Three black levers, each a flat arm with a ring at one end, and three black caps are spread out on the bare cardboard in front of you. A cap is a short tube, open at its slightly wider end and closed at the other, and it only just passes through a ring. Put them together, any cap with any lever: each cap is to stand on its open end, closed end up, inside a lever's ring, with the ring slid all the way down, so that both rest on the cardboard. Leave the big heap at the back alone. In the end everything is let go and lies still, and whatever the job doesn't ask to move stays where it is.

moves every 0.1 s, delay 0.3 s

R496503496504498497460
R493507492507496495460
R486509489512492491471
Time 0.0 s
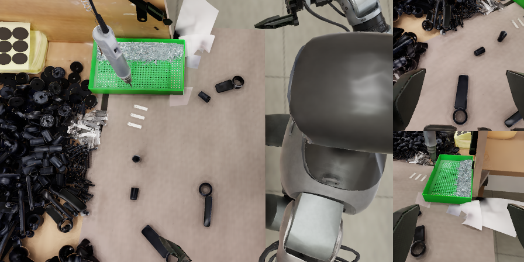C577 R528646357405530489490504599082e594645325 L474650231441560553564495577082e531647209

R482510488515490489490
R479510487517488488500
R479511487516488487500
R480512486515487487500
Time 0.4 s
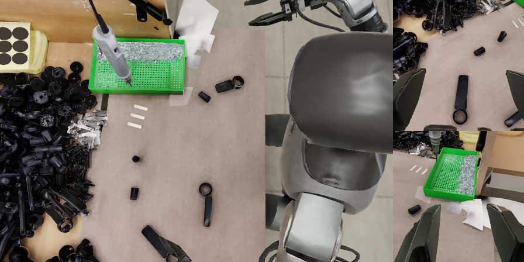C577 R523648353409539486482494598040e593644328 L474650231441560553564495577082e531647209

R481513485515487487500
R484514484514487488500
R486515484514486489500
R489516483513486489500e487480525
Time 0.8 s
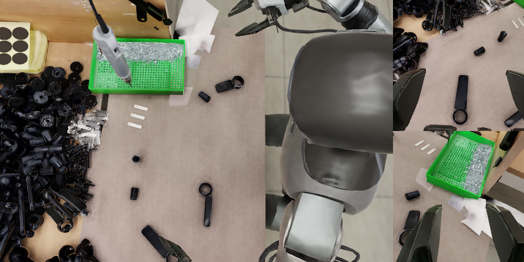C577 R516652348419556480464480591040e590640337 L474650231441560553564495577082e531647209

R490517482513485489500e484478525
R492517481512485489500
R494517480511484490500
R496517482512484490500
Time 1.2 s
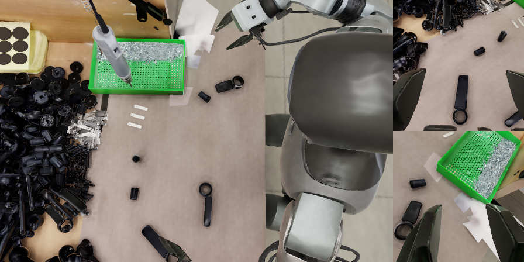C577 R511657342432570478445471578040e585635347 L474650231441560553564495577082e531647209

R497517484513484491500
R498517485512483491500
R499517486512483491500
R499517488512483492500
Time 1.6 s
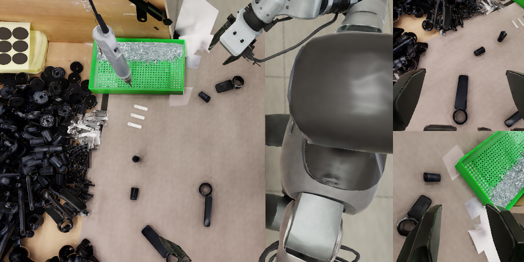C577 R509662334446580475426469560040e577628354 L474650231441560553564495577082e531647209

R500517489512482492500
R501517491512482492500
R501515492513481492500
R501515493513482493500
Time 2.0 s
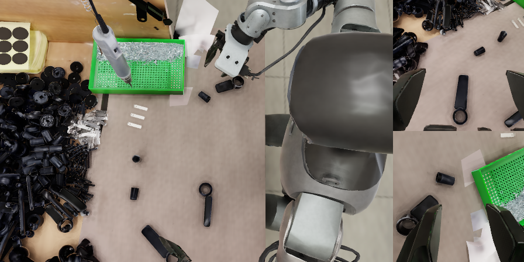C577 R508667328459588475412470537040e566624357 L474650231441560553564495577082e531647209

R501514494513482494500
R500512495512481495500
R499510496512480496500
R498509497512480497500
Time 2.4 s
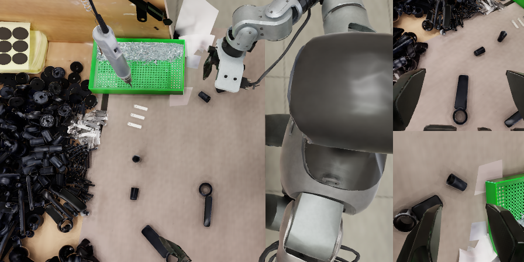C577 R508672324473594479404475511040e557624358 L474650231441560553564495577082e531647209

R497508497513480498500
R496507498513480498500
R496505498513480499500
R496505499513480500500
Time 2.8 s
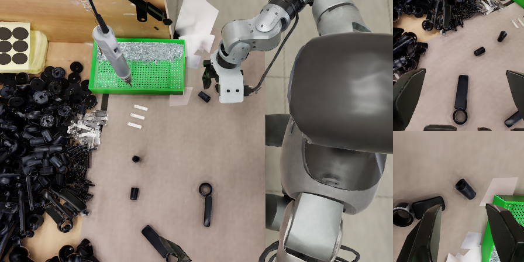C577 R509675321483597486403481484040e550624357 L474650231441560553564495577082e531647209

R495504499513479501500
R494504500513479501500
R494503500513480501500e482492495
R494502500513480502500e482490495
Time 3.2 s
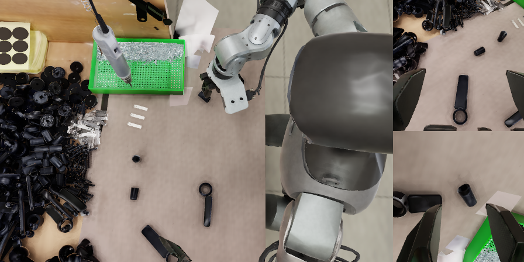C577 R509678320488599496410487458040e544624356 L474650231441560553564495577082e531647209

R495503500513480502500
R496504500512480503500
R493502500513480504500
R493499501509487504500
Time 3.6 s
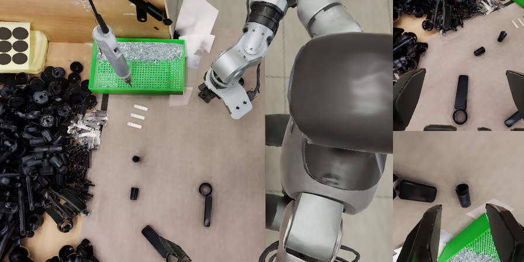C577 R508679319488599505422494438040e539623354 L474650231441560553564495577082e531647209

R493498501505493503500e493494497
R494497502502498503500e496493499
R494497502
R496497502
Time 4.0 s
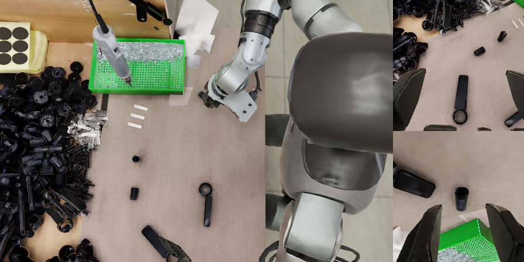C577 R508681318485598514436502423040e535623352 L474650231441560553564495577082e531647209

R495496501
R495496500
R497498500
R498499500
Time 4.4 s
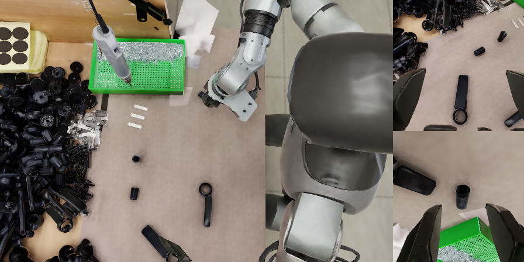C577 R507681319484598515437501422040e534622352 L474650231441560553564495577082e531647209

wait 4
R497508503
R495515505
R496519507
R497517505501498499500
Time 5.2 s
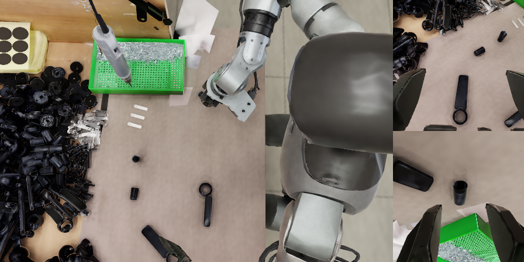C577 R506680319482597515437500423040e534622352 L474650231441560553564495577082e531647209

R498514503
R499512501
R500511501
R500510501
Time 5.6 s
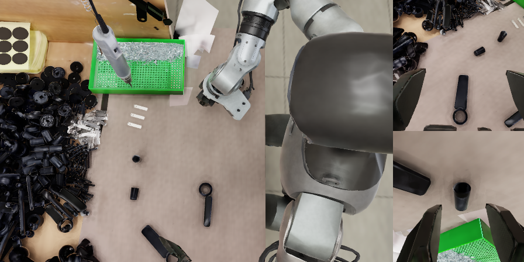C577 R504686321483597515437501423040e534623351 L474650231441560553564495577082e531647209

R501509500
R501509499
R501508500e497500498
R501506500e497499499
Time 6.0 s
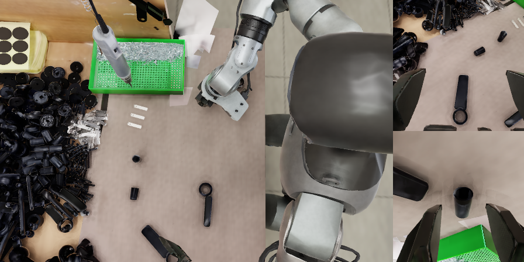C577 R504689321483597515437501423040e534625351 L474650231441560553564495577082e531647209

R501504500
R503503499499500499460
R502502499499500499460
R502502499500500499475
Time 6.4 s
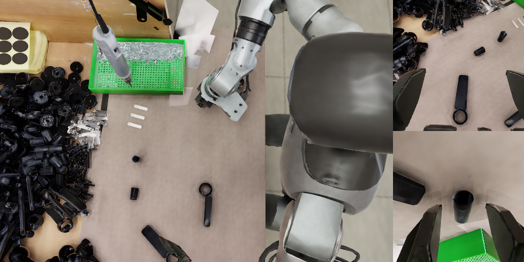C577 R503690322482597515438501422040e533625351 L474650231441560553564495577082e531647209

R502502500500500499485
R502502499500500499485
R502502499500500499485
R502502500
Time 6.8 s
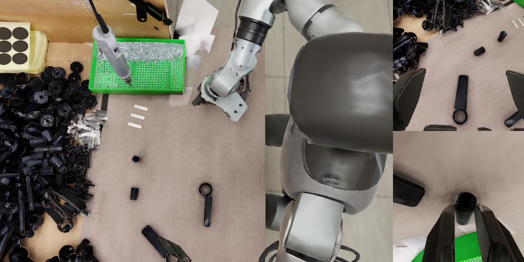C577 R503690321482597515437501422016e533624351 L474650231441560553564495577082e531647209

R502502500
R502502500
R502501500
R502501500
R502501500
R502502500
R502502500
R502492500 L500500500500500500460
R502483500 L500500500500500500460
R496478486499495503490 L501504508502502497471
R488476473497490507490 L503508517504505494490
R486480471497490508490 L503509520504505493500
R484482470497489510490 L504510521505506492500e496497499
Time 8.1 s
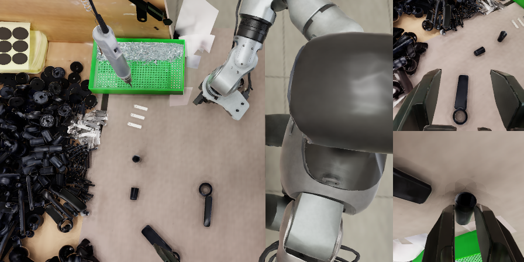C577 R504687321483597515438501421016e533623350 L474651231441561554565495576042e531647209

R482483466497488511490 L504510523505507492500e495497499
R483484469497489511490 L505509522505507492500
R484487474498491510490 L504508519505506493500
R486489478498491510490 L503507516504505493500
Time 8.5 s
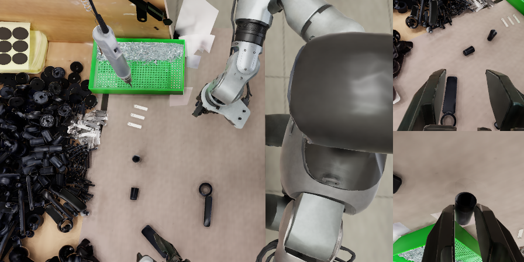C577 R501682309474596508451494413016e529623348 L475654238450562560568486572040e529647210

R484488473497489512490e488495488 L503509519505506492500
R482488469496486513490e487495487 L504510522506507490500
R483489468495484514490 L505511524506508489500
R484491470495484515490 L506512524507508488500
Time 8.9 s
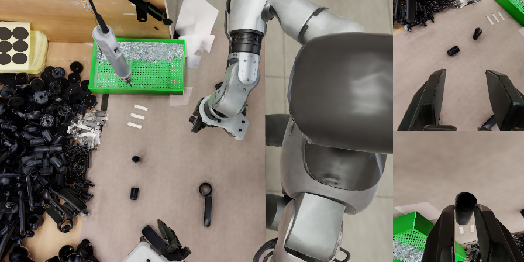C577 R497678300464593501463487408016e524624343 L476657245459563567571476566040e526647211

R485491472495483516490 L506511523507508488500
R485490474495483517490 L506510522507508488500
R486491477495483517490 L505509520507509488500
R487491478494483517490 L505508519508509488500e491496501
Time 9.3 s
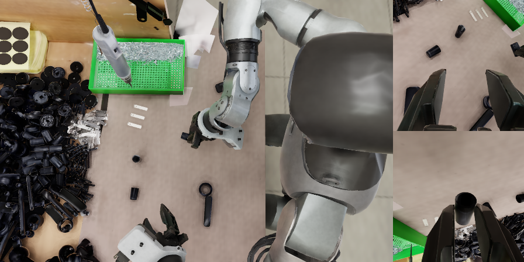C577 R492676289452587487484477404016e521623340 L477661253474561574573462557040e522648213

R488492481494482517490 L505506517508509489500e491494500
R490493483495483517490 L505504516508509489500
R491494486495483517490 L504503515508508489500
R492494487495484516490 L503503512507508490500
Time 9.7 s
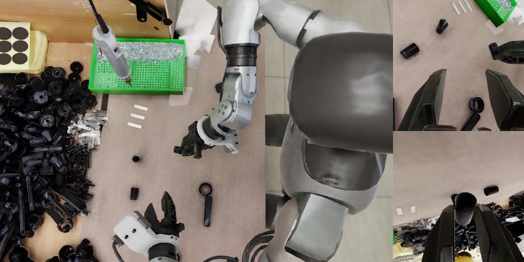C577 R489675283443577473504470405016e521624339 L478664258488559580572450548040e519648214

R494494491497489512490 L502501508505505493500
R495495492497490511490 L502500507505505494500
R495495493497490511490 L502499507505505495500
R494495493496490512490 L501499507505505495500e493490498
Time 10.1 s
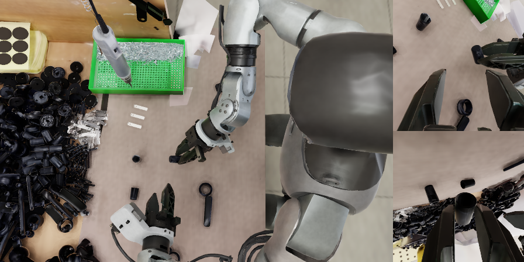C577 R487674278437564456529467410016e522625340 L480666263503553585568436537040e516646215

R494494494496490513490 L501499507505505494500e492489497
R494494494496490513490 L501498508506505493500
R494493494496490513490 L501498509507505494500
R495494496498494509490 L501498506505504496500
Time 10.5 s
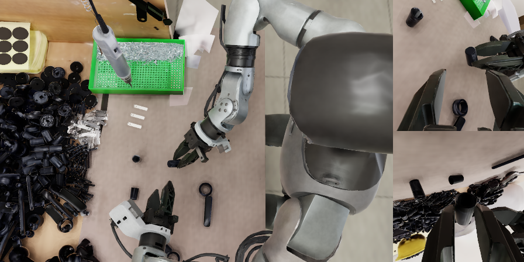C577 R486674276436556446543468416016e523626341 L481667264512549586565430531040e514644215

R497495497499497506490 L500497503503502499500
R498495498499499503490 L499496502
R499495497499499503490 L498495501
R499495497 L498496501
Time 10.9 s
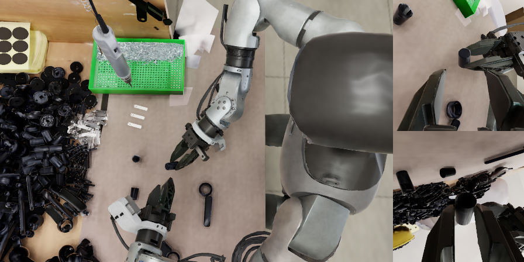C577 R485674275436549440552470420016e524628341 L481668266518544588561425525040e512643215

R499495498 L499496501
R499496498 L499496501
R499497499 L499496501
R499498499 L499497501
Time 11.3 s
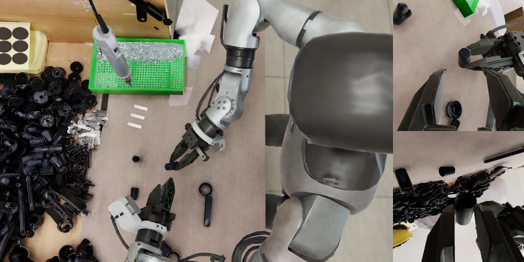C577 R485673274436548440553471420016e524628341 L481668266518544588562425524040e512643216

R499498499
hold
hold
hold
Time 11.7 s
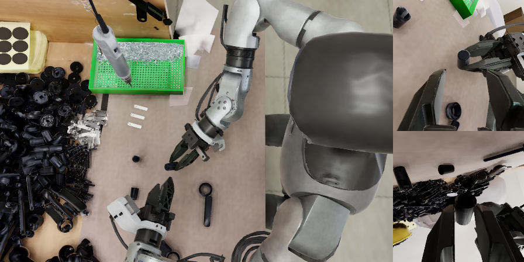C577 R484673274436547440553471421016e524628341 L481667267518543589562425524040e512643216

hold
L502504507498498500500
L503508513497497501500
L505509516496497501500
L504508511497497500500
L503506509
L502506508
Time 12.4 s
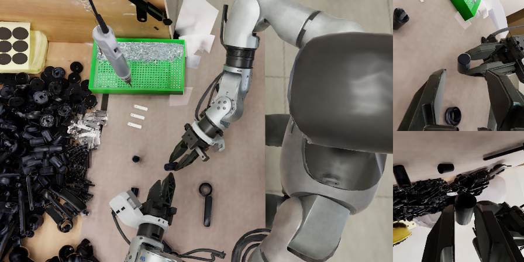C577 R484673274435547439554471421016e524628341 L482668270515545588562427527040e512645217

L502505508e500500500
L502504507e500498499
L503504507
L503504508
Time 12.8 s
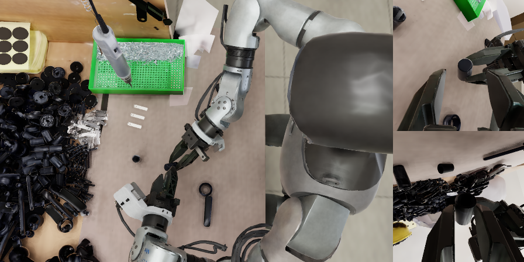C577 R484673274435547439554471421016e524628341 L482670273513547587562427530040e513647219

L502504507
L502503505500501500460
L502503504500501500460
L502503503500501500475
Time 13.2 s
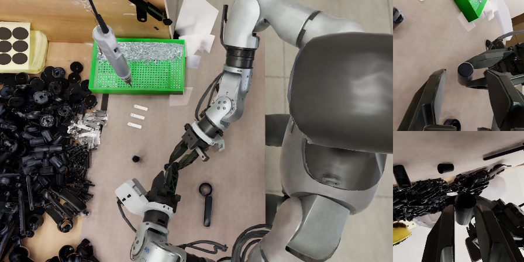C577 R484673274435547439554471421016e524628341 L482671275513547587562427530040e512647219

L503501503501501499485e500498498
L503501503501501499485e500498498
L503501503501501499485
L503501503
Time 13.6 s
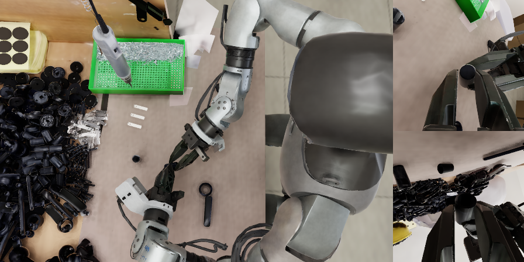C577 R484673274435547440553471421016e524628341 L482671275513548587562428530015e512647219

L503501503
L503500502
L503500502
R501499499499500500524 L503500502
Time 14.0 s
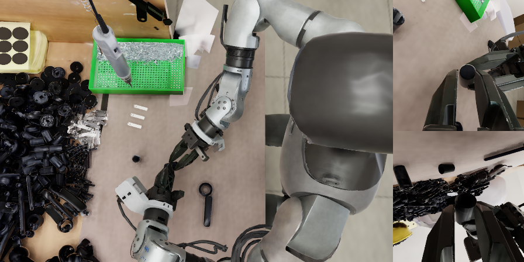C577 R484673274435547440553471420016e524628341 L482672275513548587563428530015e512647219

R501499499499500500524 L503500502
R508494507500500500518 L499496497
R516490515 L492493490
R515491514 L494494477495498501490
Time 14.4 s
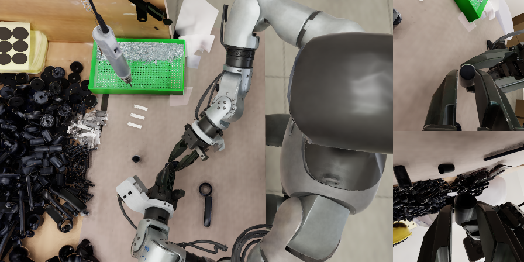C577 R484672274435546439554471421035e524627342 L483671276515546588562427528015e512647219

R512495507 L497498465492496503490
R507498504 L500500461490495504490
R505499505 L500499462491496505490e516478475
R504500504 L500498461491496506490e517476476
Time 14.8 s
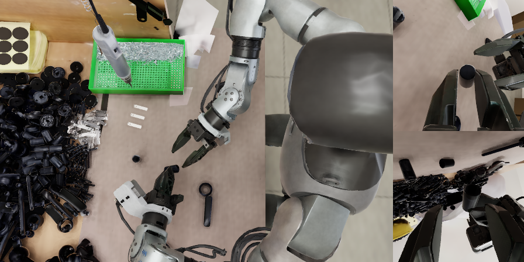C577 R488669278435546439554471421038e526625345 L483671269514551585561428533015e513643215

R503499504 L501499460490496506490
R502500504 L500498474494497506490
R502501505 L498498472493497507490
R503501505 L499500466490496508490
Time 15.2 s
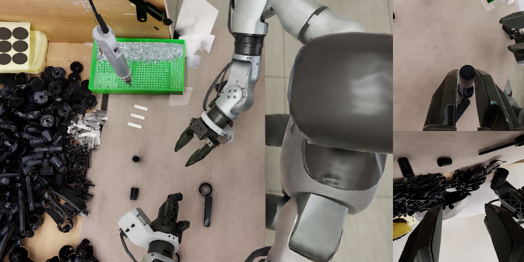C577 R489668278436546439554471421038e527624346 L485672255508561579561435544015e519637207

R503500505 L500502457486495509490
R502501504 L496499472490497508490
R502501504 L494500471488498510490
R502502504e498494500 L496503468486497510490
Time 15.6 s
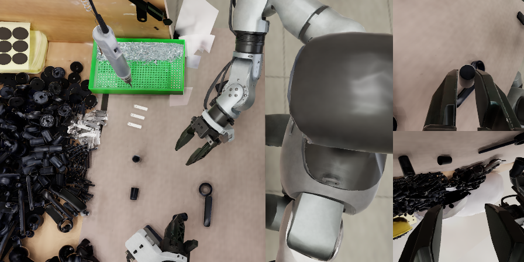C577 R490667279435546439554471421038e527623346 L488673246504568574562440551015e525633203

R503502504e498494500 L498504468485497509490
R503502504 L494502472485498511490
R503503504 L494503474485498511490
R502502504 L495504476485498510490
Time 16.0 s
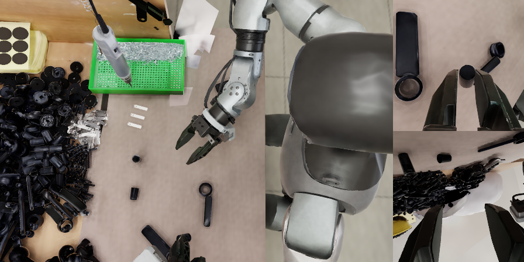C577 R490666279435545439555472421038e527622347 L489675234496578562564454562015e531630200

R501503505 L494503480486498510490
R501503505 L494503482486499510490
R501503505 L495502484487499509490
R501503504 L495501485488499508490
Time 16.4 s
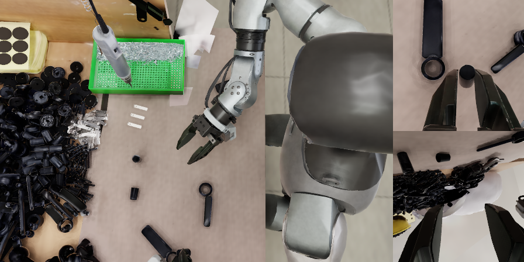C577 R491666279436545438555471422038e527621347 L489677228487585550567470568015e536629200

R501502503 L495502486489498508490
R501501502 L496502487489499508490
L496502487489499509490
L496502487489499509490
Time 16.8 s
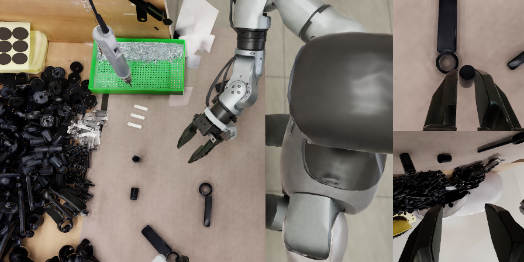C577 R491666280435546439554471421038e527621347 L488678225479589541569484571015e539630200

L495501489491499507490
L495499491494500505490
L496499492496500502490
L497499493497499502490
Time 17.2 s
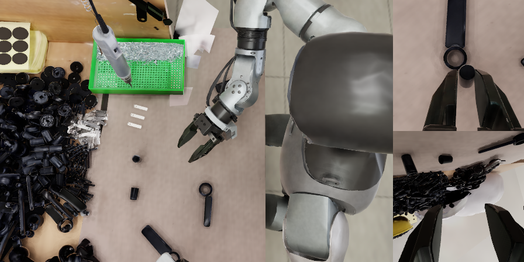C577 R491666280435546439554471421038e527621347 L488679223473590534569494572015e541631200

L497499493497499501490
L498499493497499501490
L498499494497499501490
L499500496
